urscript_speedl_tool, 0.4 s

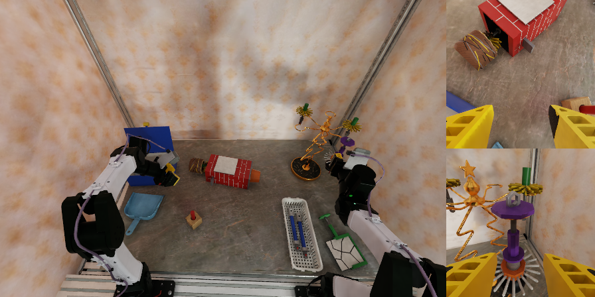R 457 553 470, 39 7 92, 92 -3 -39, 45. L -211 652 473, 61 74 29, 52 -9 -85, 54. Camera 823, -1 72 69, 100 1 0

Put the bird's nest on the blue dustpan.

speedl(in_tool([-0.043, 0.052, -0.085, 0.06, -0.22, -0.09]), a=5) # right
rq_move(130) # right
speedl(in_tool([0.015, -0.013, 0.022, 0.08, -0.14, -0.44]), a=5) # left
rq_move(92) # left
